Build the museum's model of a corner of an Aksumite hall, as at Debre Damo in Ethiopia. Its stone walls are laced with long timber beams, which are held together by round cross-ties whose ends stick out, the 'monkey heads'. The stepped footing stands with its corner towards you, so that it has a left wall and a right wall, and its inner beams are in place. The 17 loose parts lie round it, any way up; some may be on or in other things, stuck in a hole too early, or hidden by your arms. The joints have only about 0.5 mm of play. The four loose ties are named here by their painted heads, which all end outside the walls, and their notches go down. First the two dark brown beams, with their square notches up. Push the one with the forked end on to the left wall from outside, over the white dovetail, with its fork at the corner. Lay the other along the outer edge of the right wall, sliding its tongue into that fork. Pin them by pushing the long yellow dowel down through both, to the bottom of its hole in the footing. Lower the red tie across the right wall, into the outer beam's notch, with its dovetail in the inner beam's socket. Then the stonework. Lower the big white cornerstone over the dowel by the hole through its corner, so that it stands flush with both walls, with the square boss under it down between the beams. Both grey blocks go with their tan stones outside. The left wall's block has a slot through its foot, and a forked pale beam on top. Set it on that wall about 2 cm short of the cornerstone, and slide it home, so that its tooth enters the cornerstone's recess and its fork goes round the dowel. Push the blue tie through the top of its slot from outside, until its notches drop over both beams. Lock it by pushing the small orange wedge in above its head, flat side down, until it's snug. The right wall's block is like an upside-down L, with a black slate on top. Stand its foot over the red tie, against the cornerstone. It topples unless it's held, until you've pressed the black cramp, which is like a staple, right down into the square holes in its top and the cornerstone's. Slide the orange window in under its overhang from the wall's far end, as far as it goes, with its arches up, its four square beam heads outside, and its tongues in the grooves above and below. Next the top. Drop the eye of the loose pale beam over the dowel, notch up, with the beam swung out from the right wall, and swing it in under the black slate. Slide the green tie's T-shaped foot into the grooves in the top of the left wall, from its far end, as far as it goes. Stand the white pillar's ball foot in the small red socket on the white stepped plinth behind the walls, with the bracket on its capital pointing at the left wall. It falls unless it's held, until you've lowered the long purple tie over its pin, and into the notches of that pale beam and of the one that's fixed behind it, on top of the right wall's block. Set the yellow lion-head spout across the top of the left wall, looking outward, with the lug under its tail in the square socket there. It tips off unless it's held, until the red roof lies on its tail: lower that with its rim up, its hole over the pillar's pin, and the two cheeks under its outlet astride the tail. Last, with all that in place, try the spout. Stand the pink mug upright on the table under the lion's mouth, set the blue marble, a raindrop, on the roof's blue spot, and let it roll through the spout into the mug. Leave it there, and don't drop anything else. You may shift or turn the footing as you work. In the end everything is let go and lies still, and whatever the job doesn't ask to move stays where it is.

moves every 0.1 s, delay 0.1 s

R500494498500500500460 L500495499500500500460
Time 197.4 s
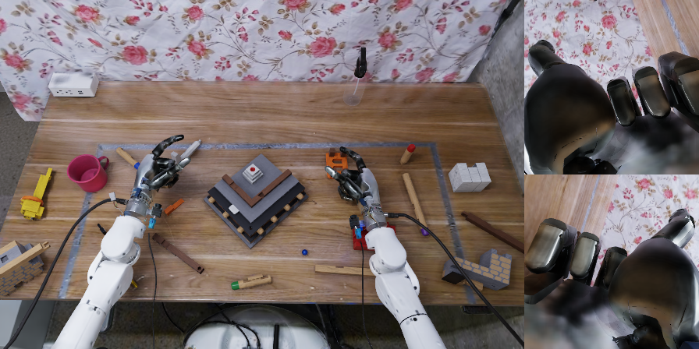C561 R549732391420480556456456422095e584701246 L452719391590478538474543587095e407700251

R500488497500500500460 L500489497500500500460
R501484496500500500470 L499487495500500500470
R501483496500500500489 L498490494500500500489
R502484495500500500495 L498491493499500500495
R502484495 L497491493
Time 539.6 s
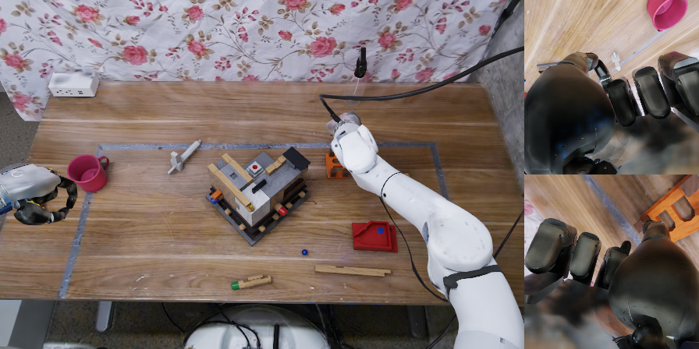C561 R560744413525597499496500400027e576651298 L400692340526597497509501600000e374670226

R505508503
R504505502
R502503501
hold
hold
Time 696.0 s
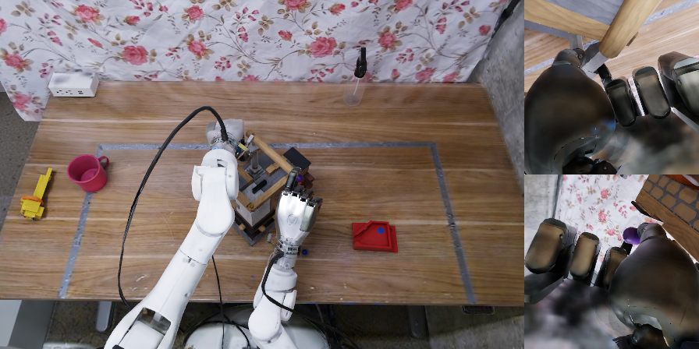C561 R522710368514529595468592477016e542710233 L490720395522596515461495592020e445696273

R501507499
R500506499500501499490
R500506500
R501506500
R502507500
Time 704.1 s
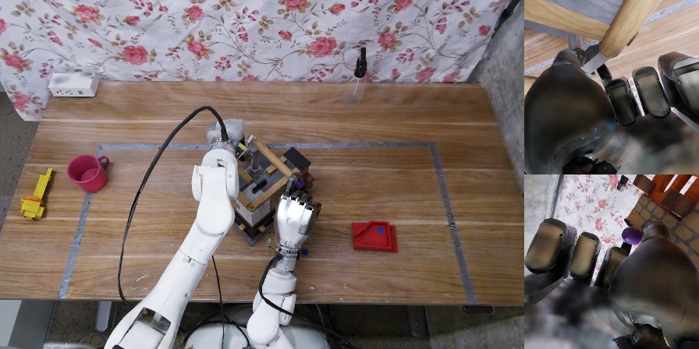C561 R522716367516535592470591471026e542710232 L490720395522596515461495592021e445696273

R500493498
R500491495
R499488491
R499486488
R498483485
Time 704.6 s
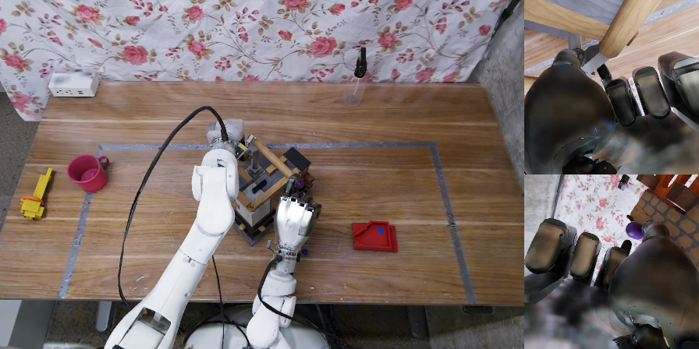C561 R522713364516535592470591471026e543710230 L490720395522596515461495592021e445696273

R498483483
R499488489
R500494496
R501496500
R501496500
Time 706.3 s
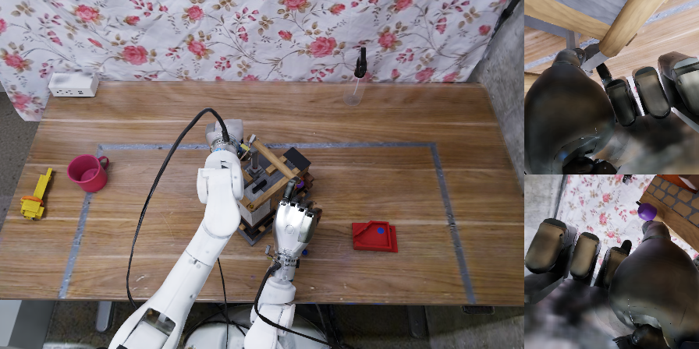C561 R521709360516534593470591472026e545710226 L490720394521596517455494589021e448696272

L505503496499495500500
L506501497500495499500
L506500497500495499500
L505499498
L504500499
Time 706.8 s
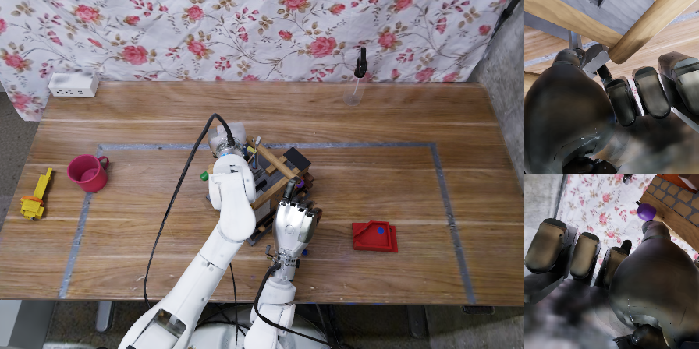C561 R521709360516534593470591472026e545710226 L491721393520596518447495585021e452696272

L502499500
hold
hold
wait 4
L499500500500500500505
L499500501500500500505
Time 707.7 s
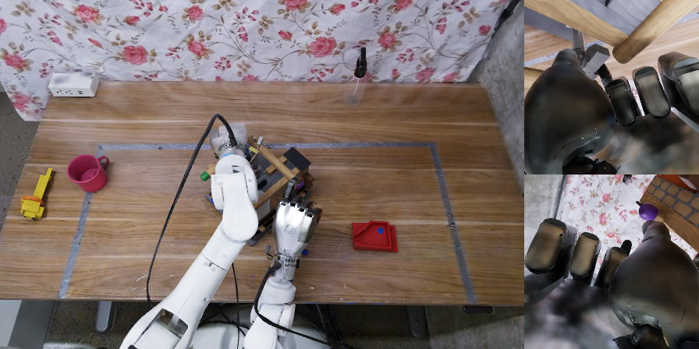C561 R521709360516534593470591472026e545710226 L491721393520596518448495585022e453696272

hold
hold
L499497498
L498494497
L497489494
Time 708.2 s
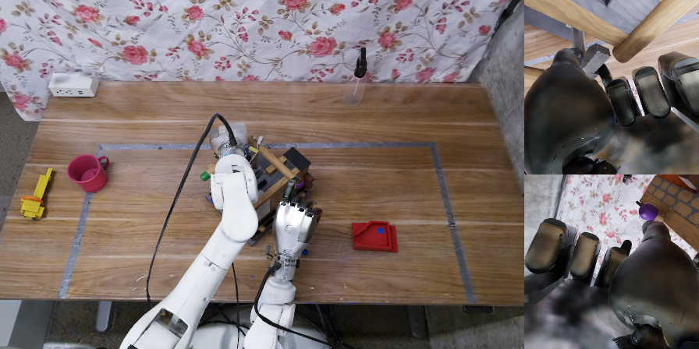C561 R521709360516534593470591472026e545710226 L491719392520596518447495585024e452696272

L497488492
L497485491
L496485489
L497491493
L499499497
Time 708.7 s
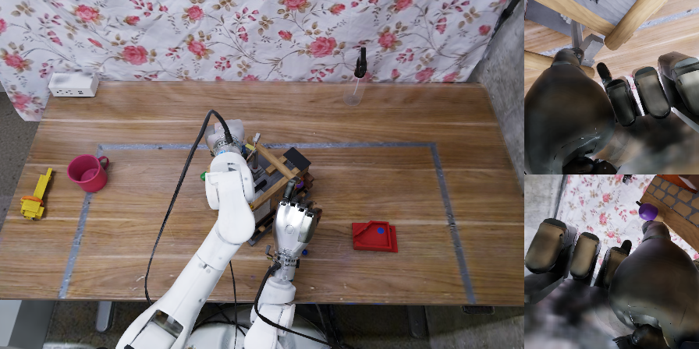C561 R521709360516534593470591472026e545710226 L490711389520596519447494585024e451696272

L499504498
L500504498
L500504498
L500504498
L500504498
L500503498
L500503498
L500502499
hold
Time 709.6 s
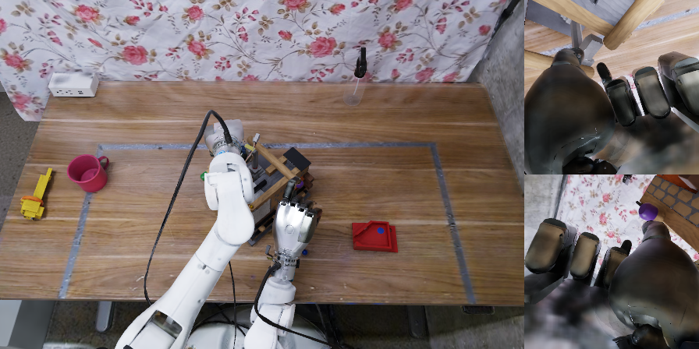C561 R521709360516534593470591472026e545711226 L489712388520596518448495585024e450696272

hold
hold
R502495501497497503500 L493488495500500500522
R504489503495493506500 L485475491500500500522
R505484502495492506500 L482468492501500500512
R506485499495492506500 L473477494501497498500
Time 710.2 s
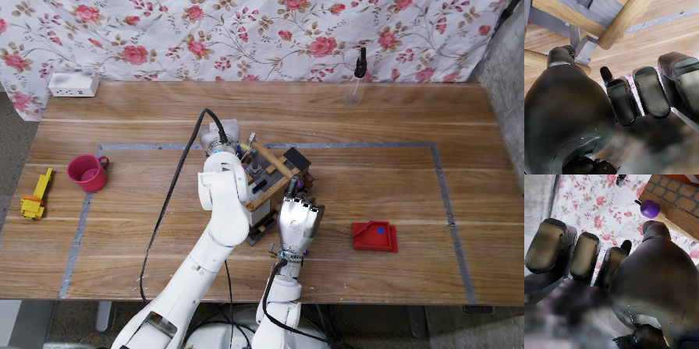C561 R522706361507540591467587464027e552711224 L486706385520597517448496585045e448697272

R507486496494492506500 L466484494502494495500
R508487495494492506500 L460490493502492494500e493509487
R506489496496494504500 L472498493500494496500e499508488
R507488495496494504500 L474501493499494494500
R508486494494492505500 L471501492500492492500
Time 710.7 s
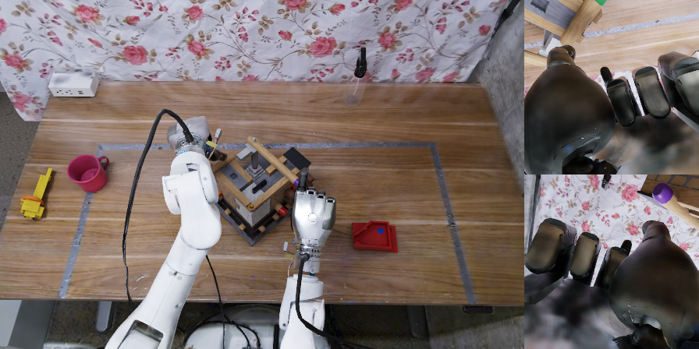C561 R524701360492549587464580452027e565710219 L471701382526594520440499580045e443699268

R511482493494492505500 L462500492501490491500
R509485495497494504500 L473502493500493494500
R510486495496494503500 L472503493500493494500e506506487
R511486494494492503500 L468503492501491493500e508507486
R515479493494491504500 L463504491501489491500
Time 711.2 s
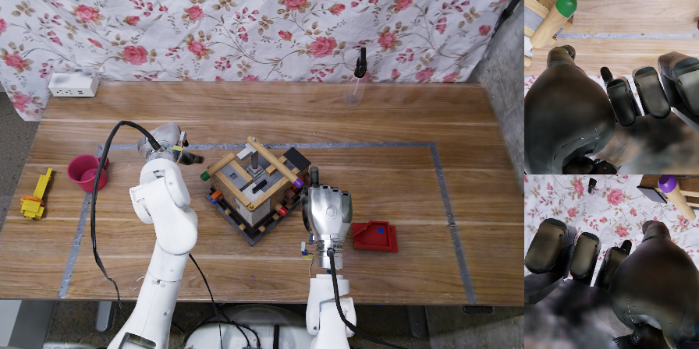C561 R528695357477556579466572439027e578707216 L455701380533591526429506570045e442702264

R512484495496494502500 L476504493500493493500
R514485496496494501500 L474503493500493493500
R515488495493492502500 L469504492500491492500e505504491
R522483494493492501500 L462505492501489492500e507504490
R517485496496495500500 L476505494500493494500
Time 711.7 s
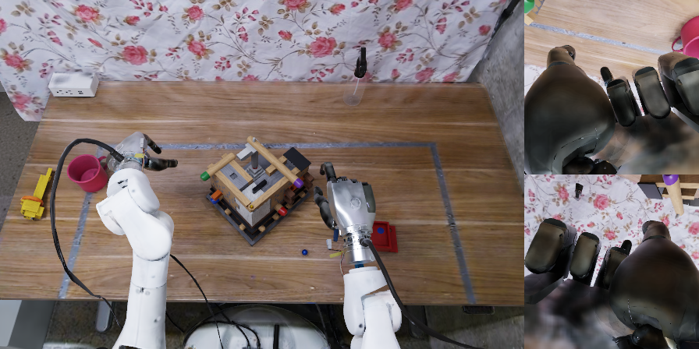C561 R534689354463564568472562426027e592700214 L440703377540586532421515559045e442704259

R521489497496495499500 L476506493500493493500
R524494496493492499500 L470506493501492492500
R532491496492492498500 L462507491501490491500
R526491498496496498500 L473505493500493494500e504501497
R529495499496497497500 L473505494500492494500e505500498
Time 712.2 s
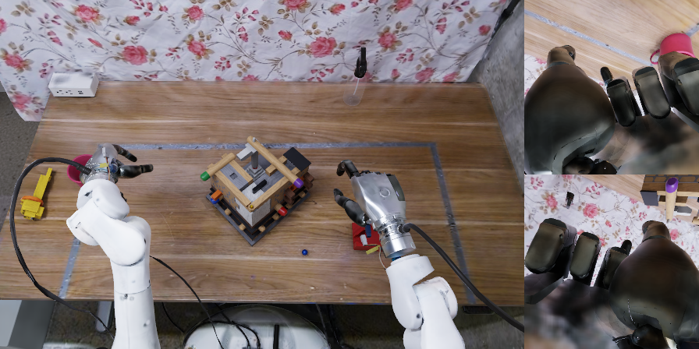C561 R544684351456570556482554418027e604690212 L425706374545581538416524549045e442705257

R532503497492495497500 L471506494501491492500
R541502498491494496500 L463507492501490491500
R532499500494497497500 L474506493500493494500
R534501501494498496500 L473506493500492494500
R534505498492496495500 L470508493501491492500
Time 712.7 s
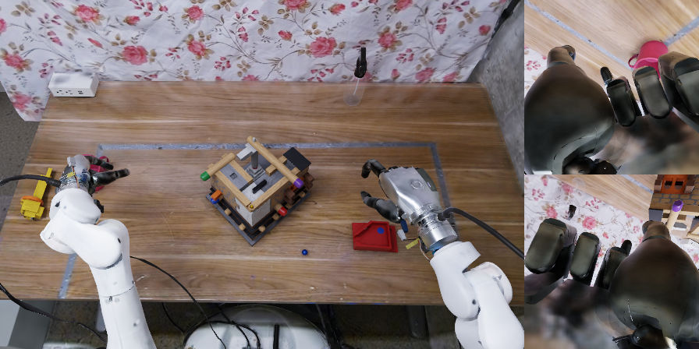C561 R556686349455579541493543410027e610683211 L413709371549575544414534538045e442706256

R542505500491497494500 L463509492501490491500
R532502501494498496500 L474506495501493494500
R531501501494499495500 L473505496501492494500
R533503499492498494500 L470506495501491493500
R538502500491498494500 L463506494501490492500e487498505
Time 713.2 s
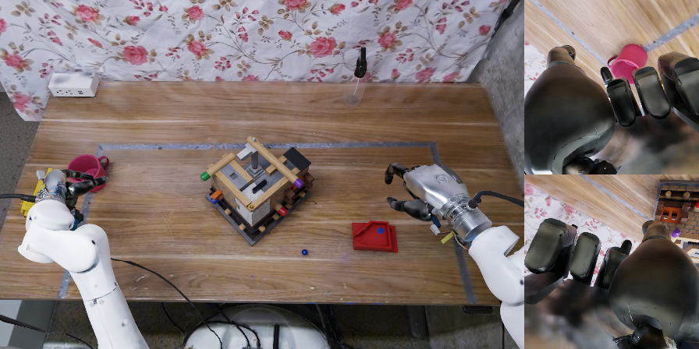C561 R572689347461588526501529404027e616675214 L397714367551569551414544525045e440706256

R529501501494499496500 L474501498502493494500e488498505
R526500499493499495500e510480508 L471501498502492495500
R526502496491499494500e511477510 L468503497502491493500
R531501497491499493500 L463506495501490492500
R523501498493500495500 L473502498501493494500
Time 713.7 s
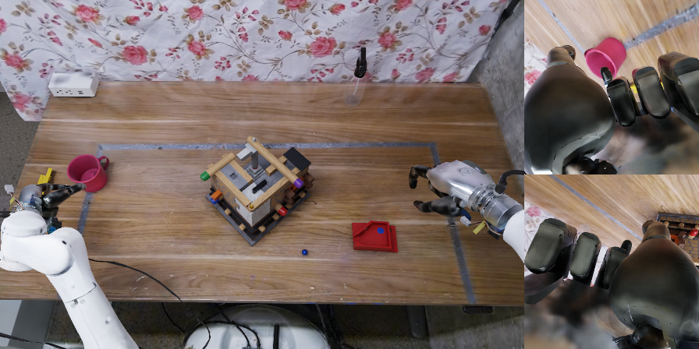C561 R585690345469594511506514401027e621666218 L383720364551563559417555513045e435705257

R521501493493500496500 L473502499502493494500
R522504486492499497500 L469504499502491493500e485496506
R526506483491498496500 L462507496502489492500e483495507
R519505488494499497500 L472502497501493495500
R509501496 L472503497501493495500
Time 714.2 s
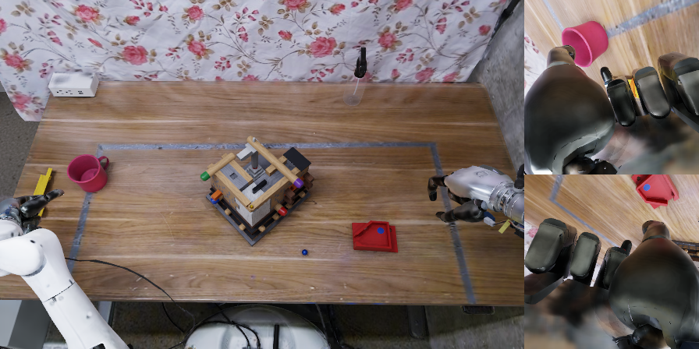C561 R595692339475597498509500400027e623661220 L369724361549557566423563503045e430703260

R502500499 L470505498502492494500
L464508496502490492500
L475504499502493494500
Re498506502 L474504500502493495500
Re498506503 L471508500502492494500
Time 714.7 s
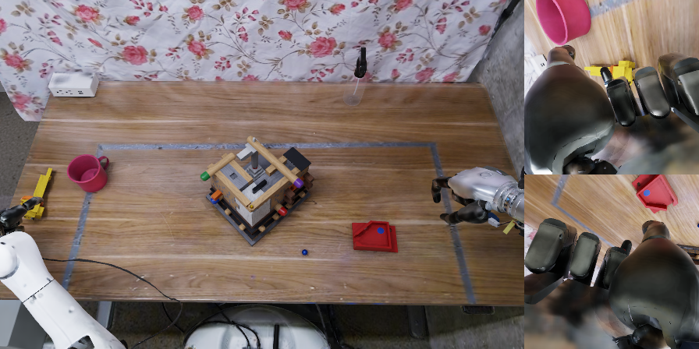C561 R596692339475597498509500400027e623660221 L356730359547552572430571495045e426701264

L465511497502491492500
L476505500502493494500
L476506501502494496500
L474510502502495496500
L472512499502495496500
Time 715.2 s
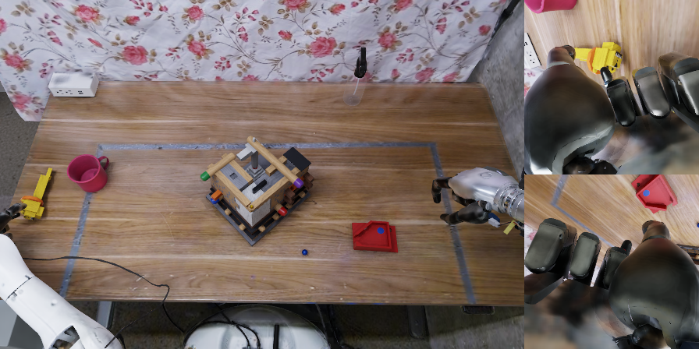C561 R595692339475597498509500400027e623662221 L343738356542547577438577487045e421698268

L476508501502496497500
L486508506501498498500
L494508509
L499507511
L499505510
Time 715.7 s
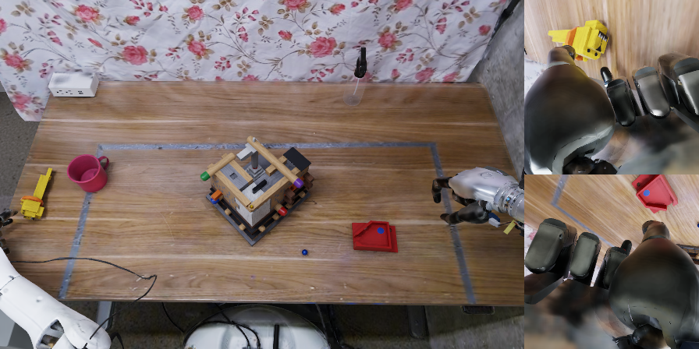C561 R596692339475597498509500400027e623662221 L336745357541546579440578485045e417695270

L499503509
L499502508
L499501508
L499501508
L499501508
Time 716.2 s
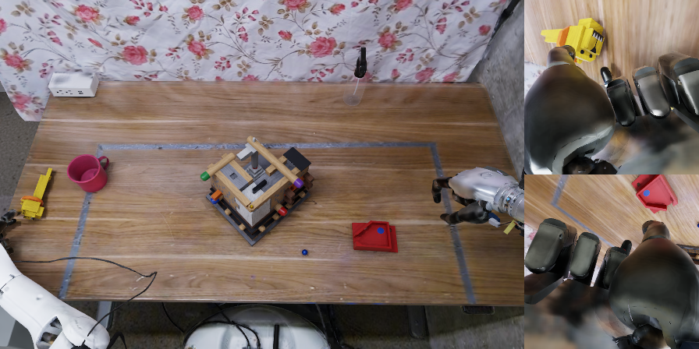C561 R596692339475597498509500400027e623662221 L336749359541546578440579485045e417694271

L499499506
L500496506
L500495505
L500494505
L500494505
L500495505
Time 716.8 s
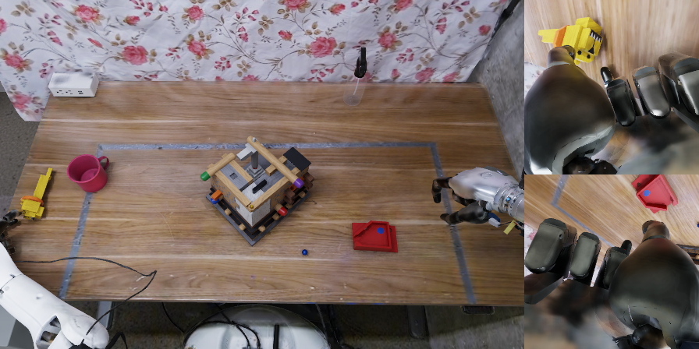C561 R596692339475597498509500400027e623662221 L336750359541546579440579485045e417694271

L500496504
L500498502
hold
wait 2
L503502506
L505505510
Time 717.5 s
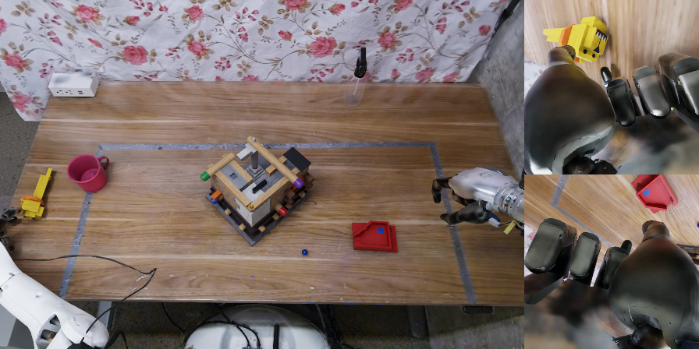C561 R596692339475597498509500400027e623662221 L336749360541545579440579486045e417693272

L508505512
L506503507
L504502506
L503503506
L505504507
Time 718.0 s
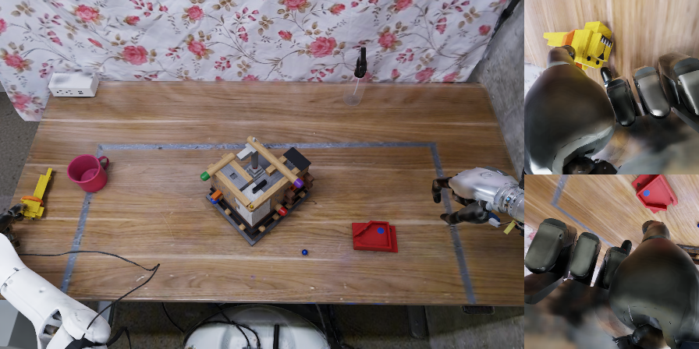C561 R596692339475597498509500400027e623662221 L338750364541545579440579486045e418692274

L505504507
L505504507
L504503506
L502501503
hold
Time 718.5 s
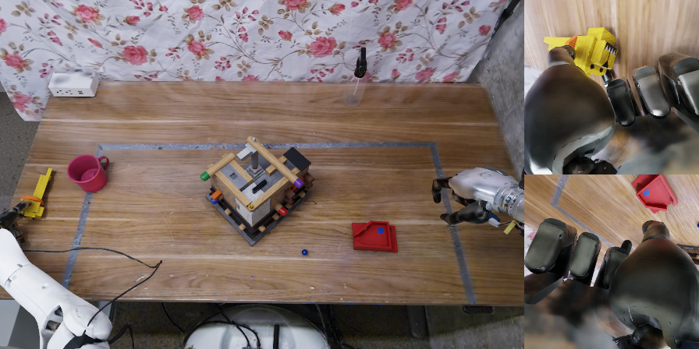C561 R596692339475597498509500400027e623662221 L339752367541545579440579486045e418691275

hold
hold
L501501500501500500460
L500502500501500500460
L500502499500500500469
L500502499500500500469
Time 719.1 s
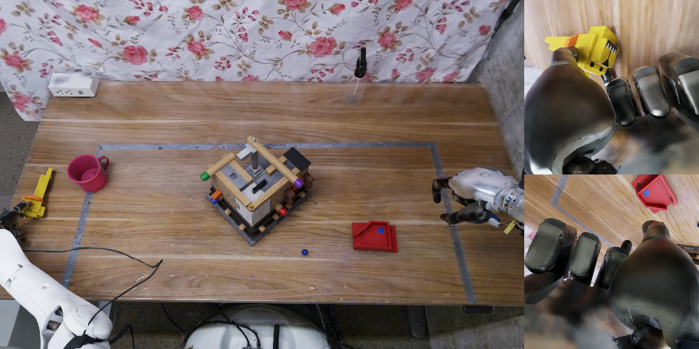C561 R596692339475597498509500400027e623662221 L339752367541544580440579487035e418691275

L500502499499500500469
L500502499
L500502499
L500502499
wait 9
L500491499
L500481499
L500473501
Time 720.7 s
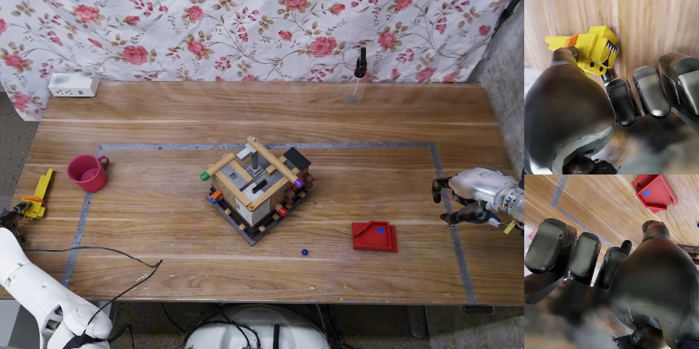C561 R596692339475597498509500400027e623662221 L340750366541546579441579485035e418691275

L499469503
L499479502
L498489502
L499495502
L500496502
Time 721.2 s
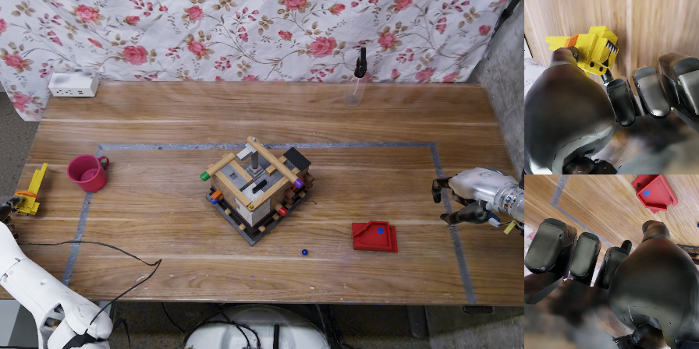C561 R596692339475597498509500400027e623662221 L340743366541546579440579485035e418691276

L500496502
L500496502
L499497501
L499498501
hold
hold
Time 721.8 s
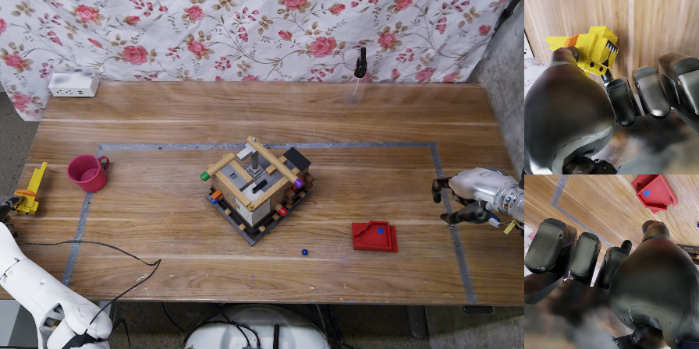C561 R596692339475597498509500400027e623662221 L340742367541545579440579486035e417691275

hold
L507479492497502500490
L514458484494505500490
L511448484496511506490
L507452484499515511490
L505455486500516513490
L505455489501516513490
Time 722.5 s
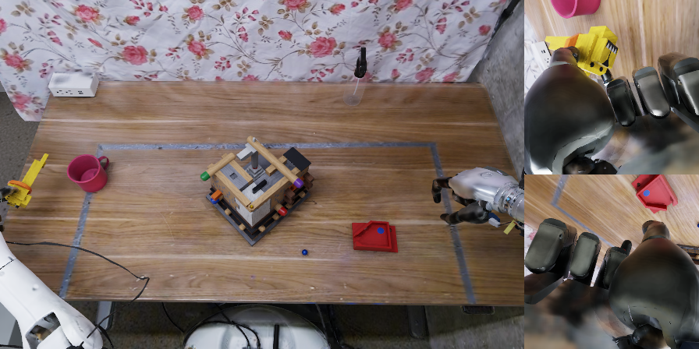C561 R596692339475597498509500400027e623662221 L347718362552551569432573498035e411692269

L509453495502516513490e473500474
L513453499503516512490e470497474
L521458500503516513490
L527461502504515513490
L534473504504514510490e487501481
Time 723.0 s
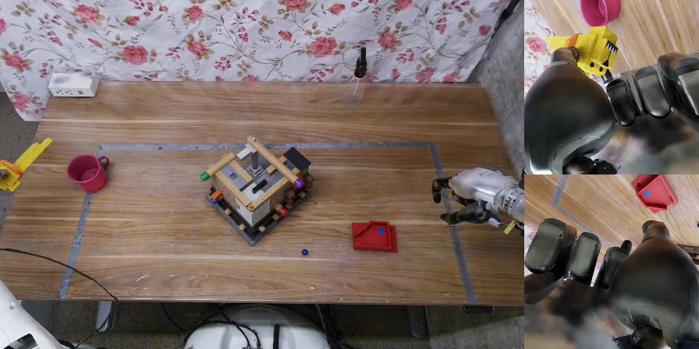C561 R596692339475597498509500400027e623662221 L357693364559556557422557524035e402692261

L534483503503511508490e487501478
L529491498501509508490
L520495498501506506490
L524499497502506505490
L531500497503507505490e493504477
